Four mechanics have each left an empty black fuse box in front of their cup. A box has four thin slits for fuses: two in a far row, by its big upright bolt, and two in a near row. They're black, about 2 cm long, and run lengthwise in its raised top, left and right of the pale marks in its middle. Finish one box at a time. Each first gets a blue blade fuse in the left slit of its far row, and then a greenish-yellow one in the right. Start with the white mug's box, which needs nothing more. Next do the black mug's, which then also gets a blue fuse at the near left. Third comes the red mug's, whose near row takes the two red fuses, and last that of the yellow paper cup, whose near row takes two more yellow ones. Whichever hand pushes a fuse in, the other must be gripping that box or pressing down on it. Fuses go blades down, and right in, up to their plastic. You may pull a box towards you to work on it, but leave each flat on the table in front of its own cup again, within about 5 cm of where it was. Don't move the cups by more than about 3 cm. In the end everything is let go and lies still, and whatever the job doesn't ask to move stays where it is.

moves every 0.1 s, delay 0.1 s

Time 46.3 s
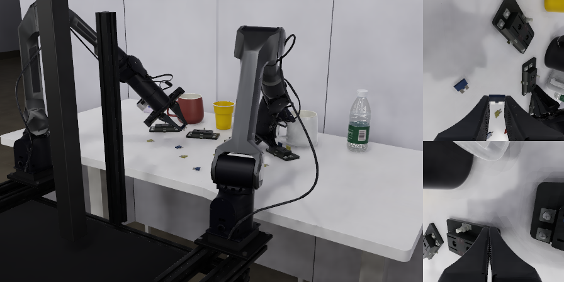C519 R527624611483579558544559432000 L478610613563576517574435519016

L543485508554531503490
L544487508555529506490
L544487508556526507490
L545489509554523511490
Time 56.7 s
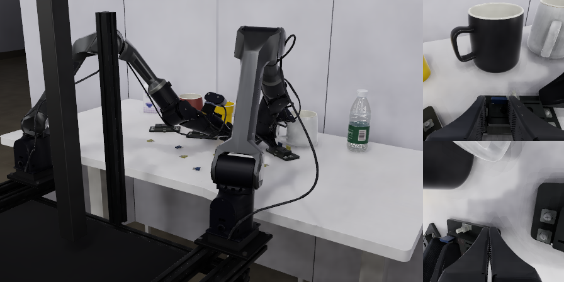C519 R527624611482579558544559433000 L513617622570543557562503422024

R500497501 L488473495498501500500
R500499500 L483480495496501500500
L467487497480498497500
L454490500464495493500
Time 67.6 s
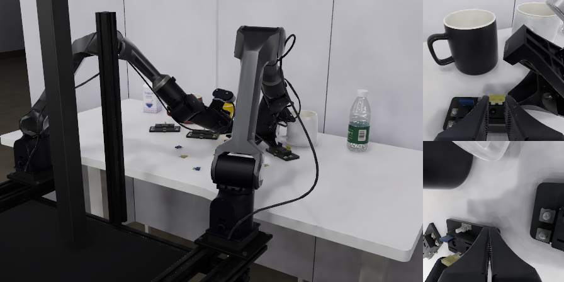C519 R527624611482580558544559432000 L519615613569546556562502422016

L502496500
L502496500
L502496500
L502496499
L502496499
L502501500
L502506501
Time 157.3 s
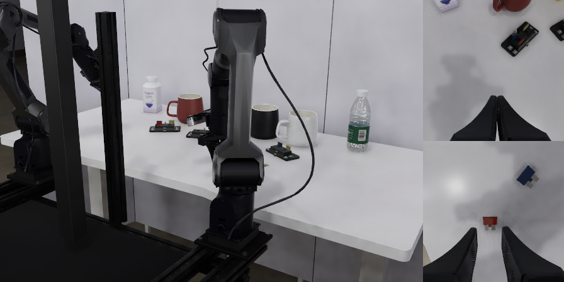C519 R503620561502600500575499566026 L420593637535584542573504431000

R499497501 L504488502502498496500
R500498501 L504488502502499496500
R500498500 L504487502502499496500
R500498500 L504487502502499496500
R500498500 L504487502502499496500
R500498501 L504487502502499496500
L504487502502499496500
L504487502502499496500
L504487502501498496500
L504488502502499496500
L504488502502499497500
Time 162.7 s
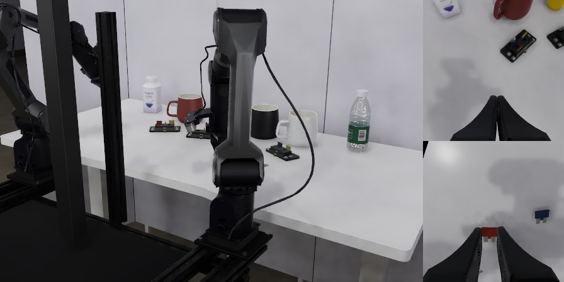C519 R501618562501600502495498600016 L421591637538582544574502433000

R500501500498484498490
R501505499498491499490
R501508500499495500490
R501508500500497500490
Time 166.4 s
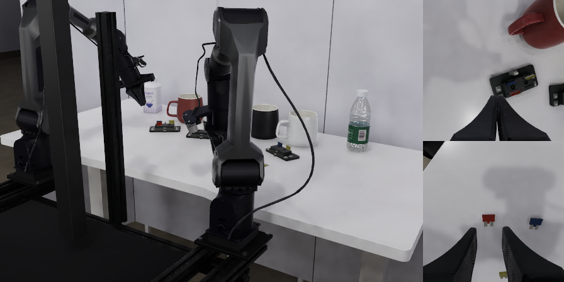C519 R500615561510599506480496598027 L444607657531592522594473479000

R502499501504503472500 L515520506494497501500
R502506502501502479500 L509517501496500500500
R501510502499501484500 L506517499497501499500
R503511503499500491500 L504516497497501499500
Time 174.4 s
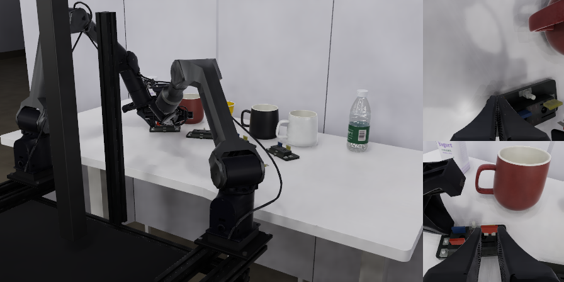C519 R465615650503540592600501497016 L449623659532594514594471482000

R496495499 L499504498
R496495499 L498504498
R496495499 L498504498
R496495499 L498504498
R496495499 L498504498
R496495499 L499504498
R497496499 L499504498
R497496500 L499504498
R497495500 L499503498
R497494500 L499503498
R498494500 L499504498
R497500499501497499490 L499502500
R497505499500496499490 L500500501500500500500
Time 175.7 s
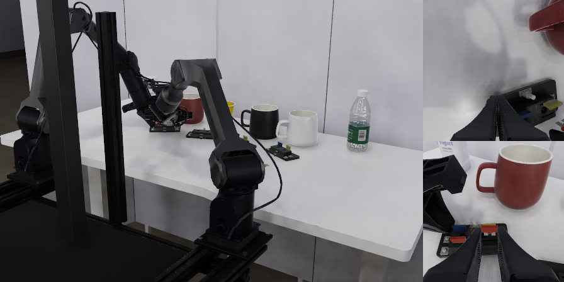C519 R465616650502540592600500498016 L449623659532594514594471483000

R497505499500497499490
R499504500
R501503500
R502503500
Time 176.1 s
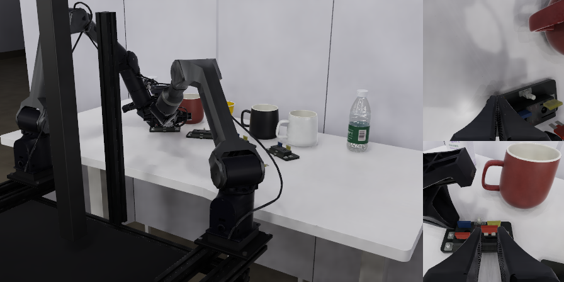C519 R463616649499540592600499501016 L449623659531594514594471483000

R502502501
R502502501
R503501501
R503501501
R502501501
R502501501
R502501501
R502501501
R502501501
R503501501
R503501501
R502501501
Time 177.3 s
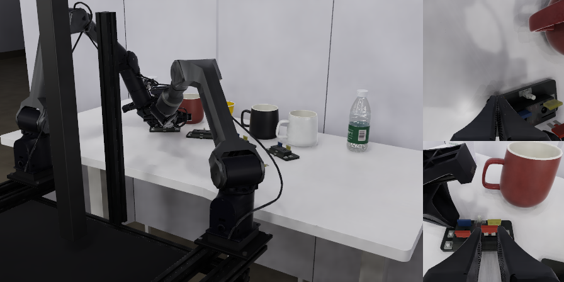C519 R463617649499540591600499501016 L449623659531594514594471483000

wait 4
R503501501
R504502501500500501490
R504502501
R503503500
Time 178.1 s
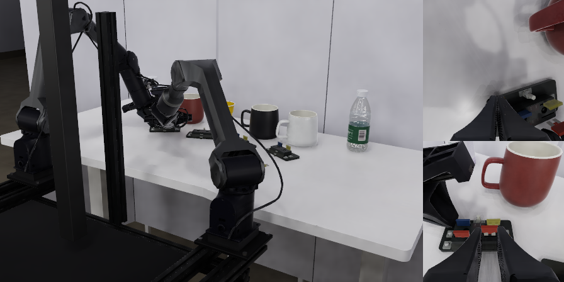C519 R464617650499540592600499501016 L449623659531594514594471483000

R501503500
R500502499
hold
hold
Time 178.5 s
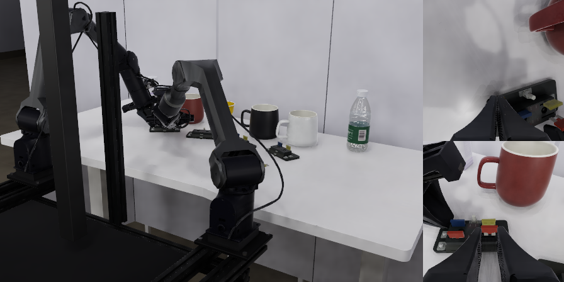C519 R465618650500540591600500501016 L449623659531594514594471483000

hold
R497502499
R496502498500498501490
R496501498
R496501499
R498500500
hold
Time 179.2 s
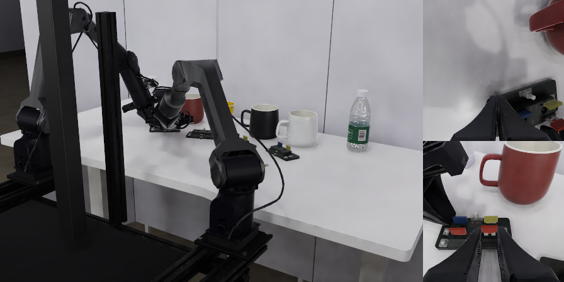C519 R464619649498540591600500502016 L449623659531594514594471483000

hold
L496509495498500502500
R499501501501499500490 L493518490495501504500
L491523487493501505500
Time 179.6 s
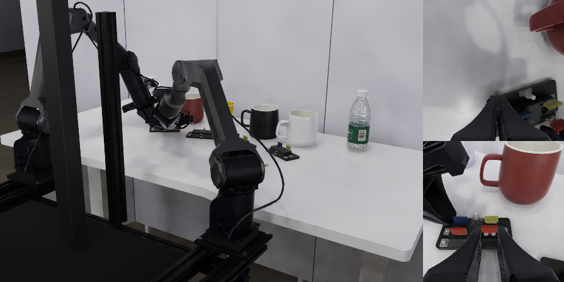C519 R464618649498540592600500502016 L449623659531594514594471483000

R499502501 L489527484492501506500
R501503501 L490526484492501506500
R501503501502500500490 L491523485493501505500
R501503502 L491520487494501505500
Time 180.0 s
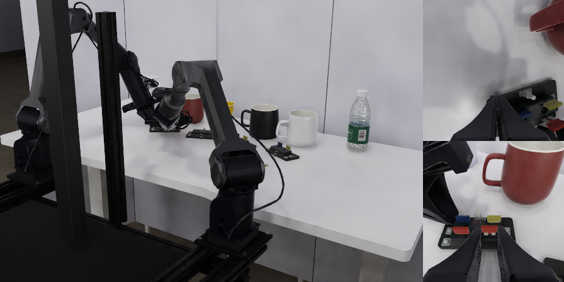C519 R463619649496539592600501504016 L449623659532594514594471483000

R502504501 L491520487494501505500
R502505501 L492520487494501504500
R502506500 L492520488494501504500
R503506500 L492520488494501505500
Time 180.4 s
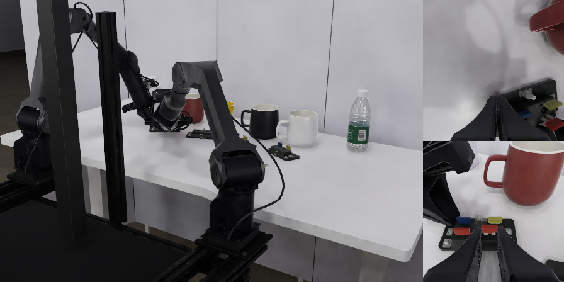C519 R463619650496538592600501504016 L449623659532594514594471483000

R503506500 L491520487494501505500
R503506500 L497505495498500501500
R502506499 L503490504503500498500
R502506499 L502495502
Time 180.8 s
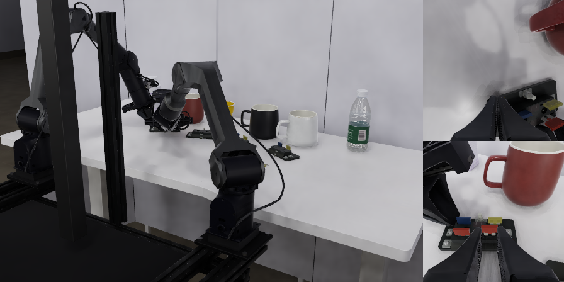C519 R463619650496537593600501504016 L449623659532594514594471483000

R502505499
R502505499
R502505499
R502505499
R501505499
R501506499
R501505499
R501505499
R501505499
R501505499
R501505499
R501505499
R501504499
R501504499
R501504499
R500504499
R501503499 L496509494498500502500
R501502499500501500490 L493518489495501504500
R501503498 L491523486494501505500
R502503498 L489527483492502506500
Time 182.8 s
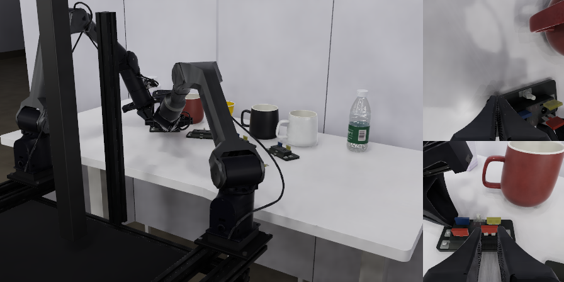C519 R464619650497537593600500503016 L449623660532594514594471483000

R502503499 L490526484492502506500
L491523486493502505500
L497505496498500501500
L503490505503499498500
L502495502
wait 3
L496510494497501502500
L492520488495502504500
R500500499499500500514 L493518489495501504500
R500500499499500500507 L493517489495501504500
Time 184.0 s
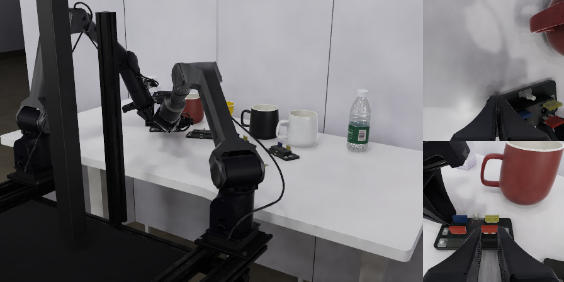C519 R464620650498537593600500503018 L449623660532594514594471483000

R500500499 L497508494498501502500
R499499499 L500500499500500500500
R499490497 L500493499
R499483495 L500486499501500500500
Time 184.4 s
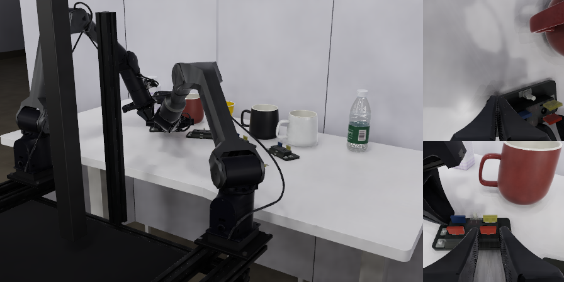C519 R465620650498537593600500502023 L449623660532594514594471483000

R498474494 L500477499
R497464494 L501467500
R499461490502498500500 L507461499503503498500
R502464486501497499500 L514456500507505495500
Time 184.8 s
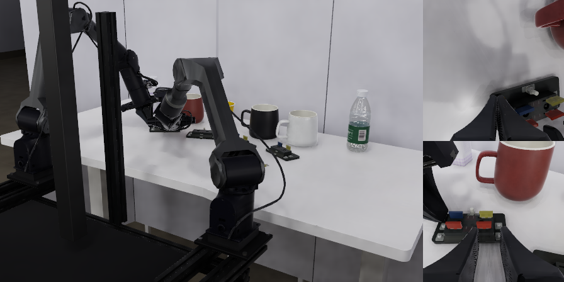C519 R466616647499541591600499501023 L447621658528595510595473484000

R512471466493486491500 L536448492511519494500
R521474449486475483500 L554441483512532495500
R527479441482466475500 L570451473511546498500
R529482442482461471500 L574465467508553500500
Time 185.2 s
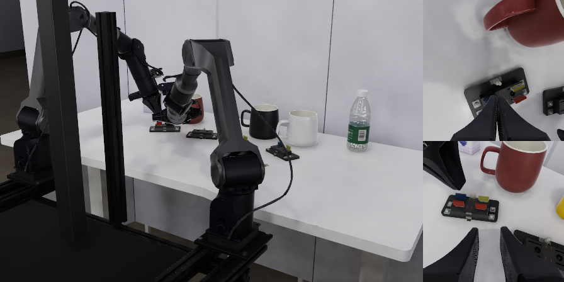C519 R473612632487555582597488523023 L460610654534594508587472458000

R526489442483456470500 L562489469505546502500
R526493442483452471500 L550503473502536503500
R523496444482452470500 L534504482501522502500
R523497445480456469500 L524499489502513500500
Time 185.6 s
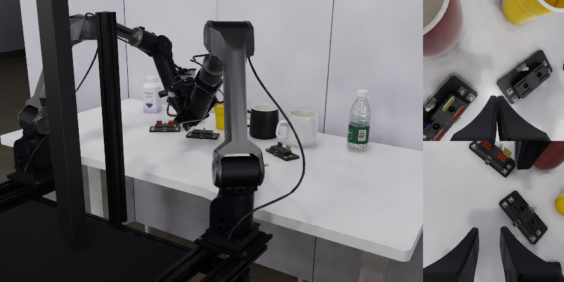C519 R482612613473578556567473569023 L477614646530595493563475426000

R525498449479461464500 L515495495501507497500
R528496453480464461500 L511494498501505494500
R530496455479468458504 L510493499500504493500
R530496454479471456500 L510492499500502492500
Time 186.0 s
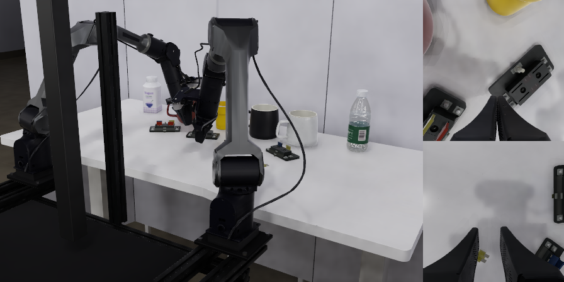C519 R491615595491597523519479596024 L479618644529595489558474423000

R528497458482478462500 L509489501501501494500
R527499462484484468500 L508486502502501495500
R521500472489491480500 L508484501502501495500
R515500479493495488500 L508482501503501495500
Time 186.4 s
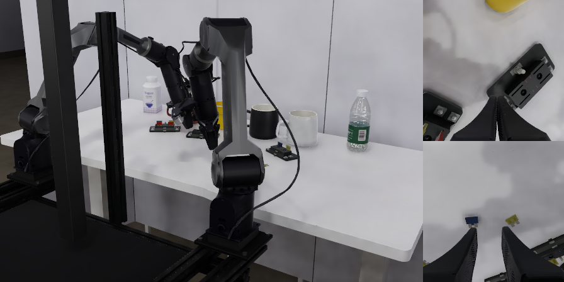C519 R498616583523597505493496600026 L479620643530595487557472423000

R508502488497498493500 L508482502503500495500
R503504496500499495500 L508482502503500495500
R500504500502499496500 L508482502503500495500
R499504502502499496500 L507482502503500495500
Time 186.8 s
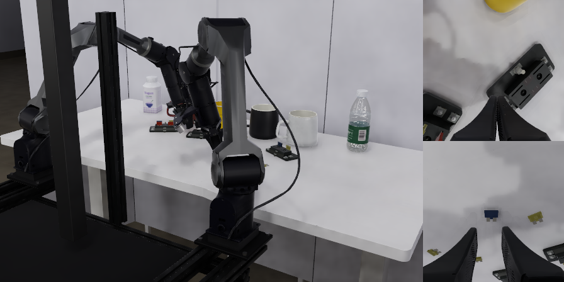C519 R500618578529596501492501600026 L479620643530595487557471423000

R499502503502499497500 L507482502503500495500
R499499504 L507482501503501495500
R499497504 L508482501503501495500
R499496503 L508481501503501495500
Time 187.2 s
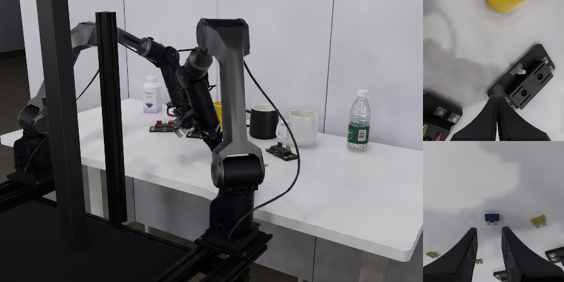C519 R500620579531595502492500600026 L479620644530594487557471423000

R498496503 L508481501503500495500
R498497503 L508481501503500495500
R499497503 L508482501503500495500
R499497503 L507482501503500495500
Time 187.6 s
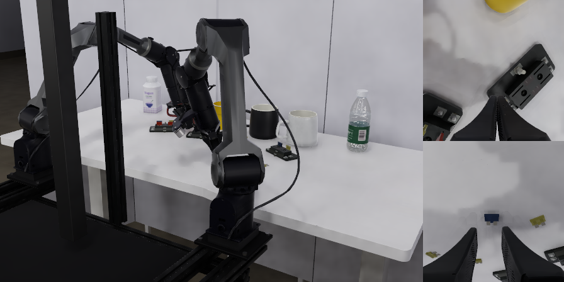C519 R500620579531595502492500600026 L479620644530594487557471423000

R499497503 L507481501502500495500
R499497503 L508481501502501495500
R499497503 L508481501503501495500
R499497502 L508481501503501496500
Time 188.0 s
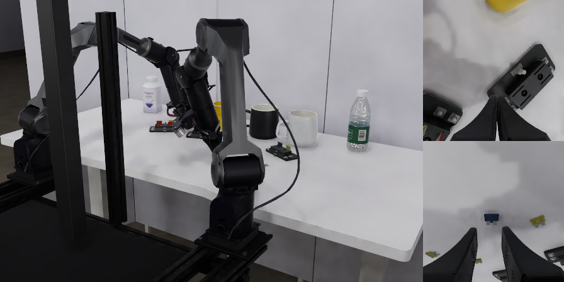C519 R500620579531595503491500600026 L479620644530594487557471423000

R499497502 L508481501503501496500
R499498502 L508481501503501495500
R500497502 L508481501503501495500
R500497502 L508481501503501496500
R500498502 L508481501503501496500
R500498502 L508481501503501496500
R500497502 L508481501503500495500
R500500500 L500500500500500500500
hold
L501497500
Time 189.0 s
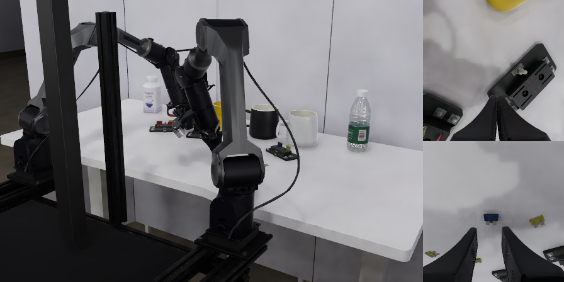C519 R500620579532595503491500600026 L478623643529595486558471424000

L503489501
L504487501502500497500
L504488501502500497500
L504488501502500498500
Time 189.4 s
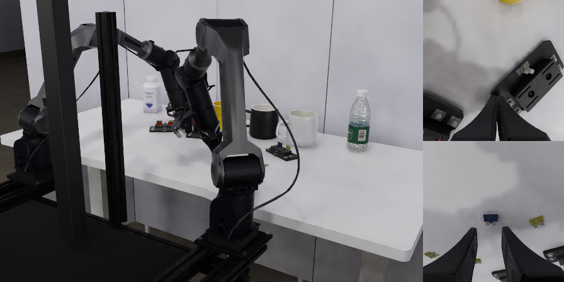C519 R500620579532595503491500600026 L478623643529595485558471424000

L504488501502500498500
L504488501502500497500
L505487501502501497500
L507485499502501497500
L508485499502501496500
L507485499502501496500
L507485500502501496500
L507485500502501496500
L507485499502501497500
L507485499502501497500
L507485500502501496500
L507485501502500496500
L506485501502500496500
L507485500502501496500
L507485499502501497500
L507485499502501497500
L507485500502501496500
L507485501502500496500
L506485500502500496500
L507485500502501496500
R500505500499500499500 L507485500502501497500
R500510501 L507485499502501497500
R500513501 L507485500502501496500
R500516500 L507485501502500496500
R500517498497500499500 L507485501502500496500
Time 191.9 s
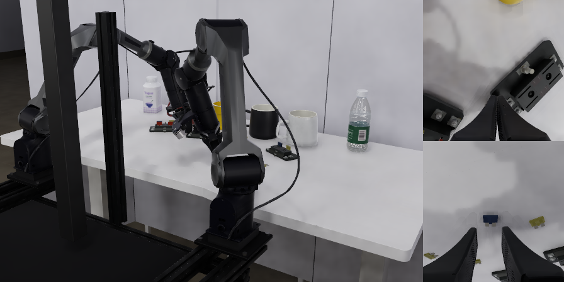C519 R500621579532595504491499600026 L478623643529595485558471424000

R500516496496501499500 L507485500502501496500
R500511497497500499500 L507485499502501497500
R501505498 L507485499502501497500
R501504499 L507485500502501496500
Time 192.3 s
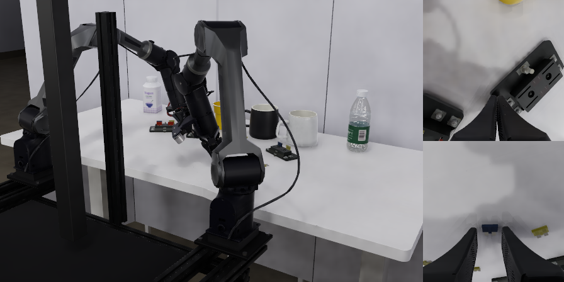C519 R500624579532595503491500600026 L478623643529595485558471424000

R501504499 L506485501502500496500
R501504499 L506485501502500496500
R501504499 L507485500502501497500
R501504499 L507485499502501497500
R500503499 L507485499502501496500
R501502500 L507485501502500496500
L507485500502501496500
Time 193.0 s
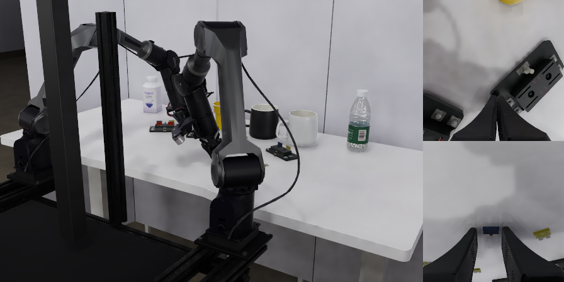C519 R500624579532595502491501600026 L478623643529595485558471424000

L507485500502501497500
L507485500502501496500
L507485500502501496500
L507485500502501496500
L507485499502501497500
R500501499499500500493 L507485500502501497500
R500502497498500500493 L507485500502501496500
R500502498499500500476 L507485501502500496500
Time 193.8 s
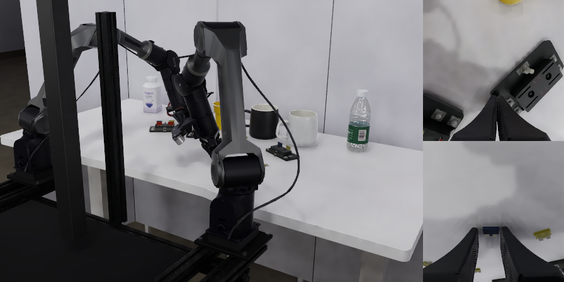C519 R500625579533594501491502600020 L478623643529595485558471424000

R500501499500500500479 L507485501502500496500
R499501500500500500484 L507485500502501496500
R499500500500501500484 L507485499502501497500
R499491500500501501484 L507485499502501497500
R499482500 L507485500502501496500
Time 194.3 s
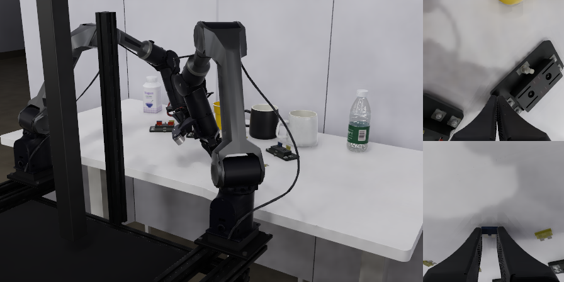C519 R500624579533594501491502600016 L478623643529595485558471424000

R498478501503501502490 L506485501502500496500
R497476503506502505490 L506485501502500496500
R494475508511507514490 L507485500502501497500
R491476511515512522490 L507485499502501497500
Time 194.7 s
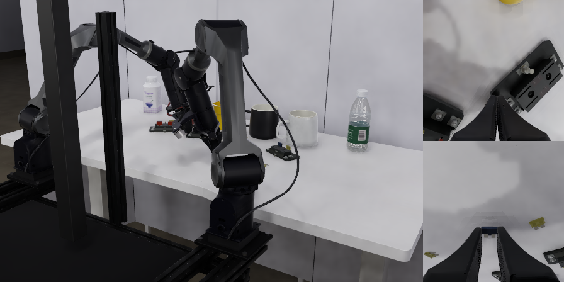C519 R500619579530595503493499600016 L478623643529595485558471424000

R489479515517517527490 L507485499502501496500
R488483516518519529490 L507485501502500496500
R488486517518520529490 L506485501502500496500
R489487518518521529490 L506485500502501497500
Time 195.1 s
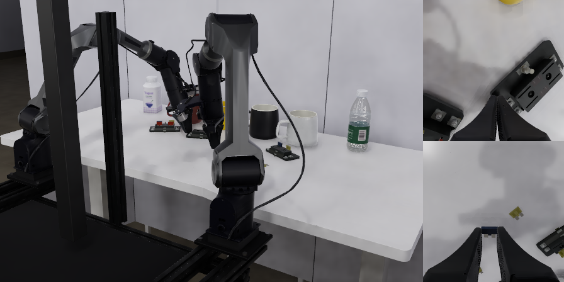C519 R498614584504599517516483597016 L478623643529595485558471424000

R489487520519522528490 L507485499502501497500
R489487521519524527490 L507485499502501496500
R490486523519526524490 L507485500502500496500
R492486524519527523490 L506485500502500496500
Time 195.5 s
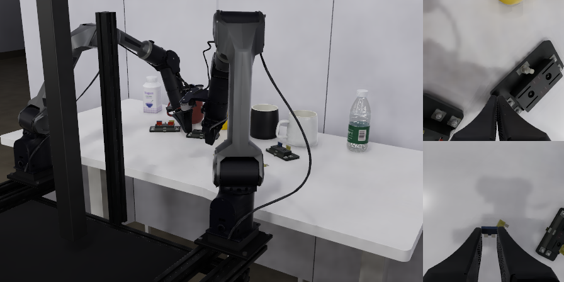C519 R494612590483592536546475586016 L478623643529595485558471424000

R493486527519529520490 L506485500502501497500
R494486529519532518490 L507485500502501497500
R495486531519533517490 L507485500502501496500
R493487532518533517490 L507485500502500496500
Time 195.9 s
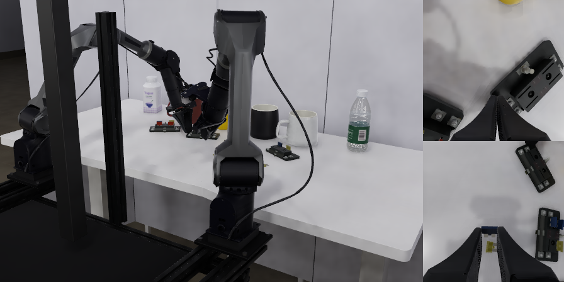C519 R492610598482579558574473561016 L478623643529595485558471424000

R493490533518532518490 L507485501502500496500
R493494533517532520490 L507485500502501497500
R493496535518532520490 L507485500502501497500
R494496538519531519490 L507485500502501496500
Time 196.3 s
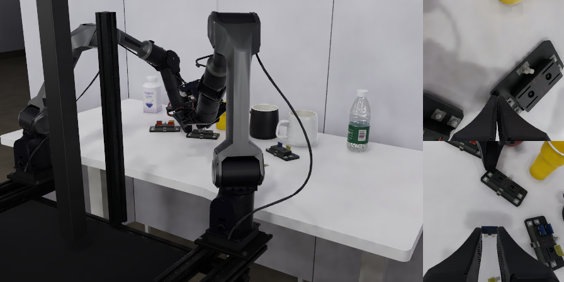C519 R489609609491565576594481527016 L478623643529595485558471424000

R494496542520531514490 L507485501502500496500
R495493546520532512490 L507485501502500496500
R495493547519530510490 L507485500502501496500
R496495545517527508490 L507485499502501497500
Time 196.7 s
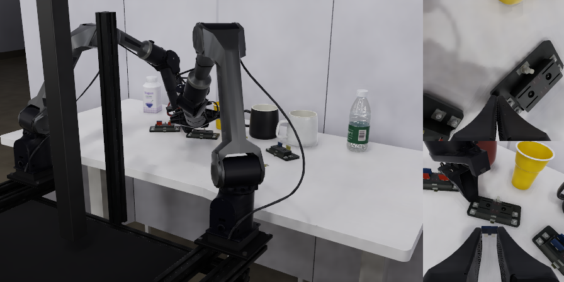C519 R486611623511549587599493492016 L478623643529595485558471424000

R498496539513520505490 L507485499502501497500
R498497532510514504490 L507485500502501496500
R500496522507508502490 L506485501502500496500
R500495515505504501490 L506485500502500496500
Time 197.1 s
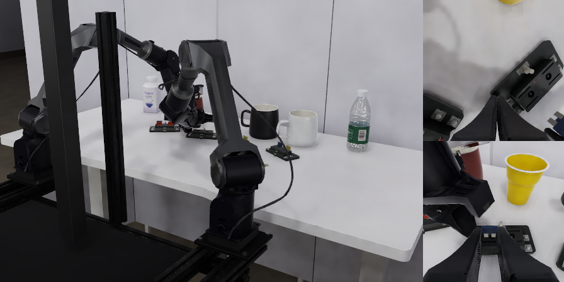C519 R484613635523540588597499475016 L478623643529595485558471424000

R502498509505502500490 L507485500502501497500
R504501506505500499490 L507485499502501497500
R505502504506500499490 L507485500502501496500
R505501503506499499490 L507485501502500496500
